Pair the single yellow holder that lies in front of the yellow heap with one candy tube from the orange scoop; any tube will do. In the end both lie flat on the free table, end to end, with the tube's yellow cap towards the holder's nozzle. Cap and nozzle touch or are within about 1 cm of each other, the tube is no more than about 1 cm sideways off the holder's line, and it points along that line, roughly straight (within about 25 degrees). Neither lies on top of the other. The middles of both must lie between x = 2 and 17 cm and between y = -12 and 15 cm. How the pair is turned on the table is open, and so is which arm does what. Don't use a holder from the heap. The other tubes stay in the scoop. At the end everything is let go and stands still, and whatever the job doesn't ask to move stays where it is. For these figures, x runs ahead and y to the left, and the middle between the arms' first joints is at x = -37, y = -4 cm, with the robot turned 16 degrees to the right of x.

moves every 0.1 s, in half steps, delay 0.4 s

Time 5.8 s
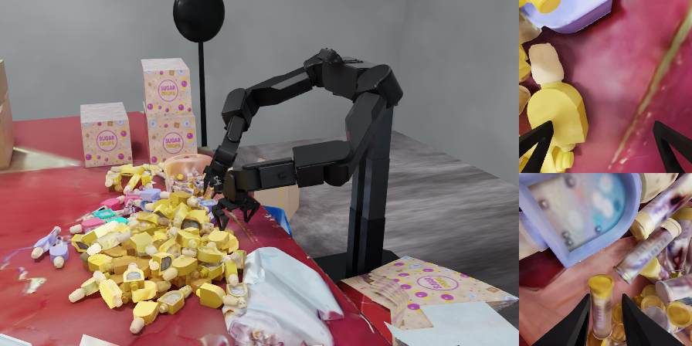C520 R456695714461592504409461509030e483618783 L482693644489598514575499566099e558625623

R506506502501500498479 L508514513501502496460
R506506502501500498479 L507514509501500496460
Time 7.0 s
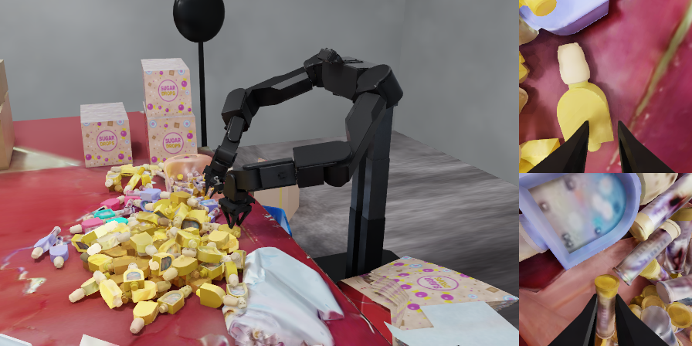C520 R456695714461592504409460509017e483618783 L482693645489598514575499566028e559625623

R515478501e495478502 L508472496
R519462500 L493466483499492504515
R518452498 L484466480498486506515e503474486
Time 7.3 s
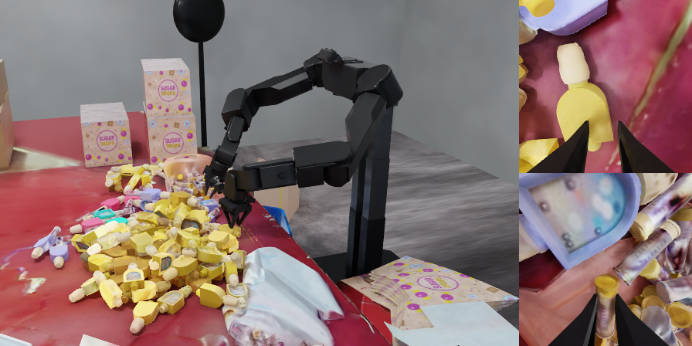C520 R456695714461592504409460509017e483618783 L483693646490599514575498566028e559626623

R506456494 L484470484498490506508e500472487
R496458499 L486470478494494504515
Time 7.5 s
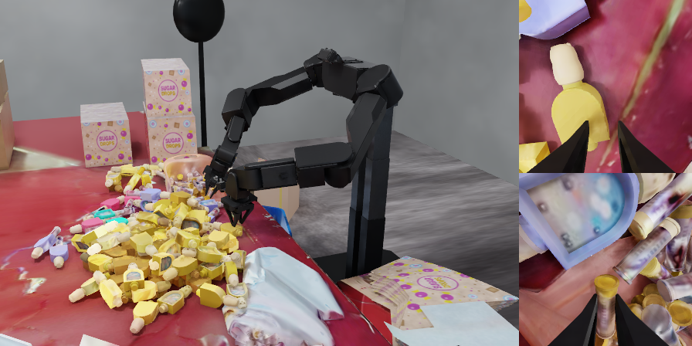C520 R457695714461592504409461511017e483617783 L485692648492599515576496565028e560626623

R496460505e491462507 L480462478497490508515
R497458503e490456505 L479462480497490508508
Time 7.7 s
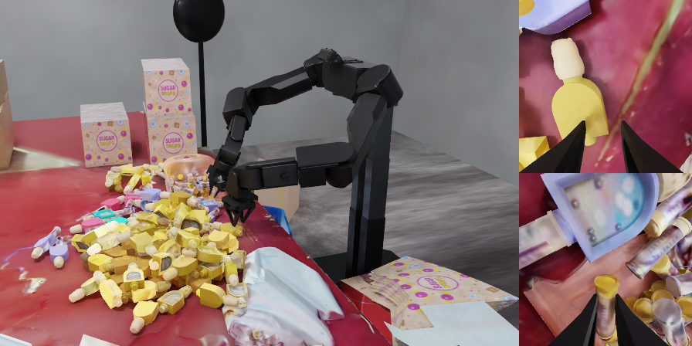C520 R460694713462593505408462509017e482616782 L485692647492599515573496568038e561626622

R492458506 L483464481497492508500
R498470506 L481464483499492508515
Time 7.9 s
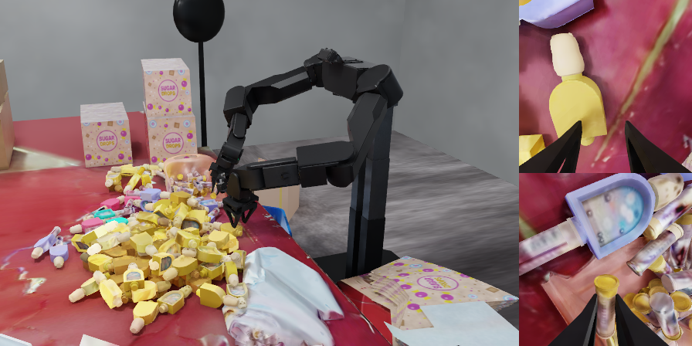C520 R462691712462592504408462507017e482615782 L486692647492599514571496570045e561625621

R501476509 L481464483500490506515
R497472509 L481464481498490506508e500472489
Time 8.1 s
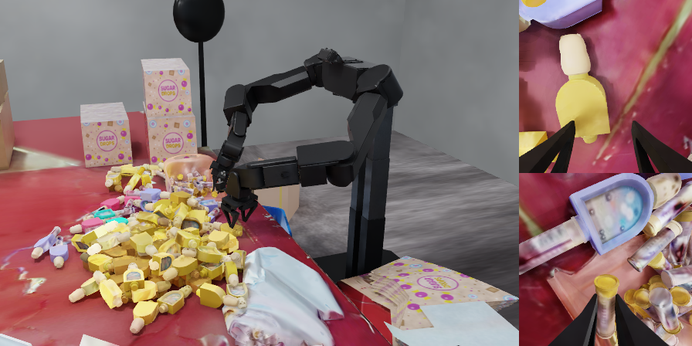C520 R463689712463593504408463509016e481613782 L485692646491599513569497572056e561624621

R493468508e493458502 L481464481497490508500e500470489
R491470507e492454499 L484462480495494507500
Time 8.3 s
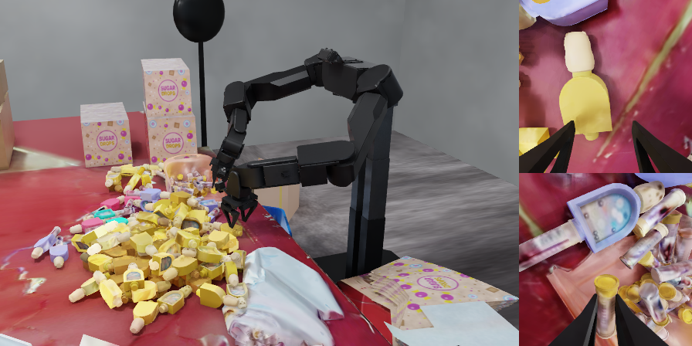C520 R463687711462592503408462508016e481610782 L485691646491599512568497573060e561624621

R485472505 L486468485500498506500
R495482502 L487472489
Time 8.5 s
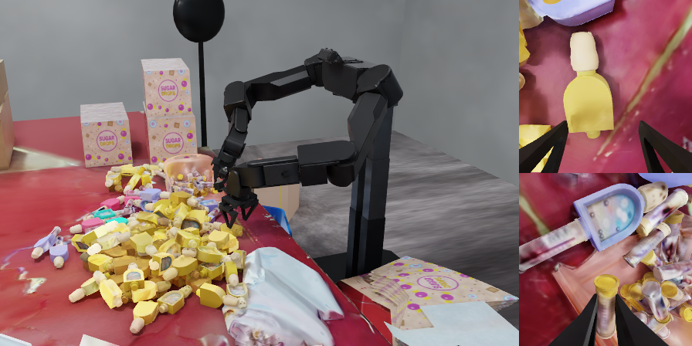C520 R464686712462593504408462508016e481610782 L484691645490599512565497576070e561624621

R499490504 L486474487
R499488502 L486474485498498506500
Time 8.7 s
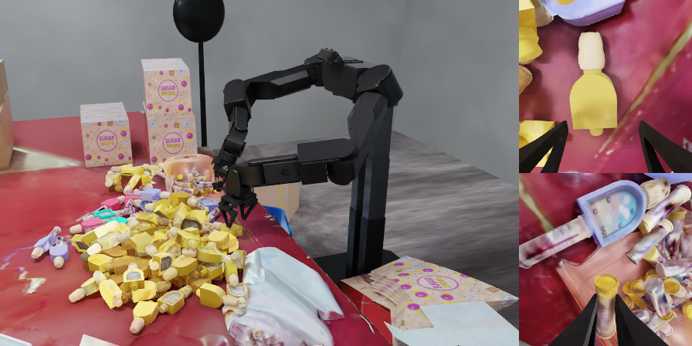C520 R464685712463593504408463509016e480608782 L484689644489599511563498578070e561622620

R497488503 L486474485498498506500
R497488503 L489478488
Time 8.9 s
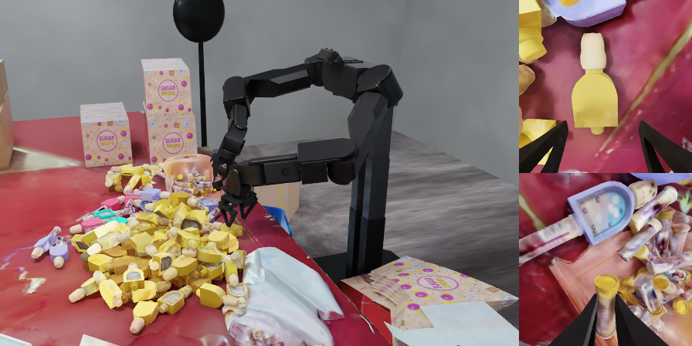C520 R463683712462592504408461509016e480605781 L483689644489599511563498578070e561622620

R494488504 L494488494
R492492506 L498494499
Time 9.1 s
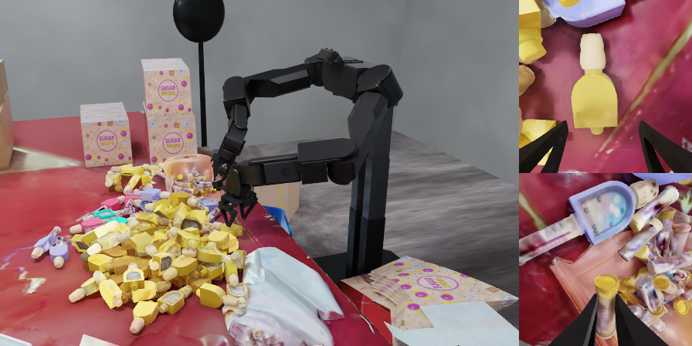C520 R463683712462592504408461508016e480605781 L483689644489599511563498578070e561622620

R496496505 L498496499
hold
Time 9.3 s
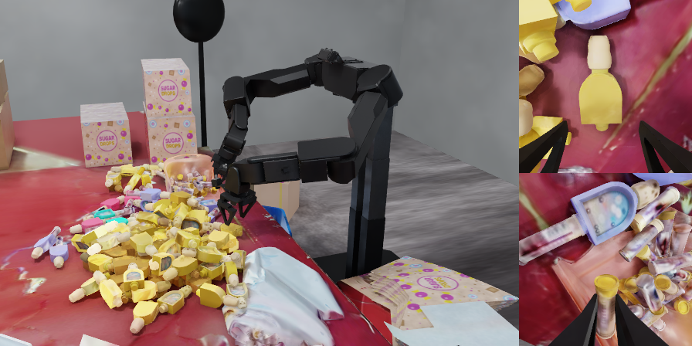C520 R464683712462592504408462508016e480605781 L482687643487599510563500578070e561621620

hold
hold
